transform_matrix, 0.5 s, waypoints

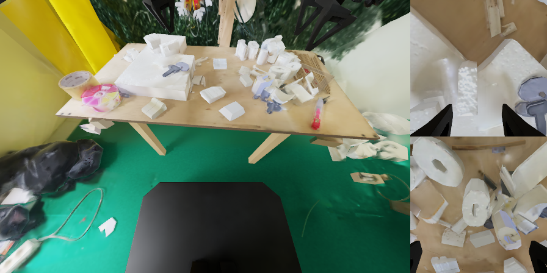R 618 -250 138, 1 11 -99, -99 10 1, 99. L 734 154 131, 10 -16 -98, -81 -58 1, 46. Base. Camera 220 26 277, 50 0 -87, 0 -100 0
right matrix: -0.104 -0.995 0.005 0.618 -0.988 0.104 0.112 -0.250 -0.112 0.007 -0.994 0.138; gripper: 0.099
left matrix: 0.573 -0.813 0.104 0.734 -0.797 -0.583 -0.161 0.154 0.192 0.010 -0.981 0.131; gripper: 0.046
base: 0.000 0.000 0.000

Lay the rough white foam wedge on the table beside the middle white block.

right matrix: -0.104 -0.995 0.003 0.618 -0.988 0.104 0.112 -0.250 -0.112 0.009 -0.994 0.138
left matrix: 0.583 -0.807 0.099 0.740 -0.790 -0.591 -0.163 0.159 0.190 0.017 -0.982 0.131; gripper: 0.045
